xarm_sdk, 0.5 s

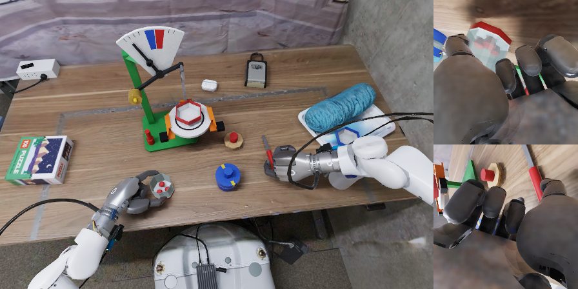R 447 -244 42, 76 7 -64, 8 -100 -1, 35, tips -46 -142 236, -44 -188 237, -14 -136 142, 7 -136 145, 23 -142 130. L 400 135 28, 17 -73 -66, 97 22 0, 59, tips -43 130 233, -43 205 234, -12 139 144, 10 141 147, 28 145 133. Camera 98 -4 788, 50 -7 -86, -13 -99 0
right.set_servo_cartesian([446.8, -244.0, 42.1, -179.4, -50.2, 4.3])
right.set_gripper_position(315)
right.move_thumb(-45.9, -142.4, 236.4)
right.move_index(-44.3, -188.3, 237.2)
right.move_middle(-14.3, -136.1, 142.1)
right.move_ring(7.4, -135.8, 145.2)
right.move_little(23.1, -141.5, 129.8)
left.set_servo_cartesian([400.2, 134.9, 28.2, -179.8, 48.3, 103.0])
left.set_gripper_position(529)
left.move_thumb(-42.6, 130.3, 233.0)
left.move_index(-43.4, 204.7, 234.4)
left.move_middle(-12.2, 138.8, 144.4)
left.move_ring(10.1, 140.6, 147.0)
left.move_little(28.4, 144.6, 133.1)

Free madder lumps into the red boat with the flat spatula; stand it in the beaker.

right.set_servo_cartesian([453.2, -242.9, 29.5, -180.4, -50.0, 4.9])
right.set_gripper_position(308)
right.move_index(-44.3, -188.4, 237.3)
right.move_middle(-14.3, -136.2, 141.9)
right.move_little(23.1, -141.6, 129.7)
left.set_servo_cartesian([400.0, 134.7, 28.3, -179.7, 48.3, 103.0])
left.set_gripper_position(144)
left.move_thumb(-42.6, 130.2, 233.0)
left.move_index(-43.4, 204.6, 234.4)
left.move_ring(10.1, 140.6, 146.9)
